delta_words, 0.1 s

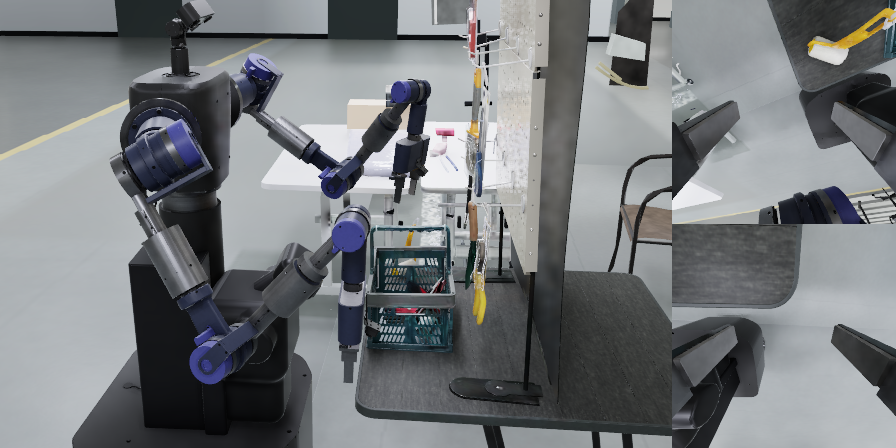R 28 780 1314, -3 100 0, -8 -1 -100, 90. L 201 665 2071, -11 99 4, -51 -3 -86, 90. Camera 871, 0 34 94, 100 0 0

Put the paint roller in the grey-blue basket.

R tipaway 0 L right 19 up 13 near 53 cw 6 tipleft 2
